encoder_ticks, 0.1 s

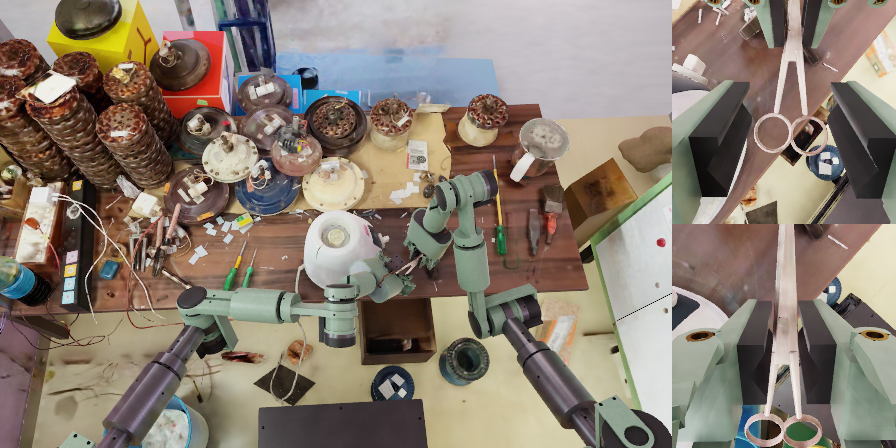R joints 150 -95 -82 -80 1 137 66, 480 -205 170, -1 1 -100, -78 -63 0, 13. L joints 20 104 -27 -85 -36 84 -48, 438 -149 209, 37 -44 -82, -77 -63 0, 39. Camera 63 15 1348, 40 -2 -91, -5 -100 0
3757,962,1118,1143,2061,3605,2800,13,2272,3236,1745,1082,1637,3006,1500,39

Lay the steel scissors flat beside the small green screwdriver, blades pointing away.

3756,958,1113,1139,2057,3605,2805,3,2269,3229,1750,1078,1635,3005,1493,40
